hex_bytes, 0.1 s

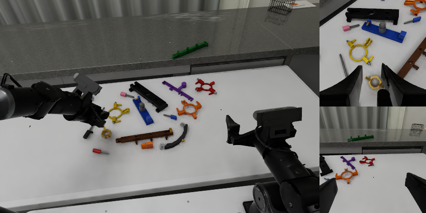R 214 414 378, -11 20 97, 99 -2 12, 100. L -200 472 468, 37 71 60, 78 12 -61, 30. Camera 582, -3 70 72, 100 4 0

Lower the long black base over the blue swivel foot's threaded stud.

8008008008008008000008438448827807DA85AB47
